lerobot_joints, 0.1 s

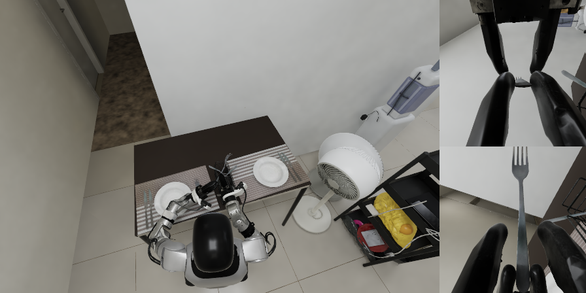R joints -14 -17 29 -38 77 -14 -46, 329 -59 248, 98 20 5, 11 -30 -95, 28. L joints -34 36 -33 10 47 -39 21, 307 -23 233, 33 -89 31, 14 -28 -95, 13. Camera -123 -26 1061, 62 -4 -79, -9 -100 -3
{"right_j1.pos": -14.3, "right_j2.pos": -16.9, "right_j3.pos": 29.0, "right_j4.pos": -38.4, "right_j5.pos": 77.2, "right_j6.pos": -14.2, "right_j7.pos": -45.6, "right_grip.pos": 41, "left_j1.pos": -34.2, "left_j2.pos": 35.6, "left_j3.pos": -32.8, "left_j4.pos": 9.8, "left_j5.pos": 47.2, "left_j6.pos": -38.9, "left_j7.pos": 20.9, "left_grip.pos": 19}

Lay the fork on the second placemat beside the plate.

{"right_j1.pos": -16.1, "right_j2.pos": -16.9, "right_j3.pos": 27.8, "right_j4.pos": -36.8, "right_j5.pos": 78.2, "right_j6.pos": -14.0, "right_j7.pos": -46.3, "right_grip.pos": 42, "left_j1.pos": -34.2, "left_j2.pos": 35.6, "left_j3.pos": -32.8, "left_j4.pos": 9.8, "left_j5.pos": 47.2, "left_j6.pos": -38.9, "left_j7.pos": 20.9, "left_grip.pos": 0}
